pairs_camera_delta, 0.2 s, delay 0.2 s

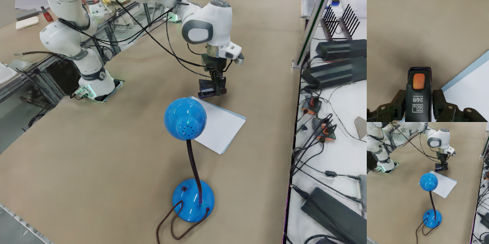R 156 -155 880, 9 66 74, 24 71 -66, 38. Camera 648, -12 -65 -75

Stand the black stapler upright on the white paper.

position x=-18 y=+45 z=-40 rotation rx=+3.7 ry=+15.6 rz=+15.9 grip=-38
